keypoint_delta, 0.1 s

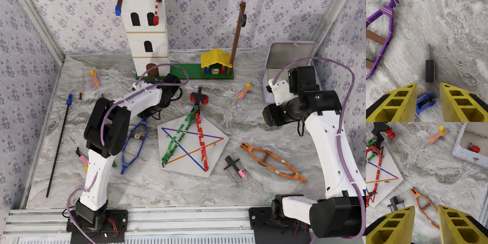R 274 737 431, -13 91 40, 95 0 30, 30. L -178 915 569, -50 81 31, 74 21 64, 28. Camera 953, -2 87 49, 100 2 0

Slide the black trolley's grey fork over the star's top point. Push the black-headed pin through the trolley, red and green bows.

R500500500504500501496500498 L495515504503496511496496505
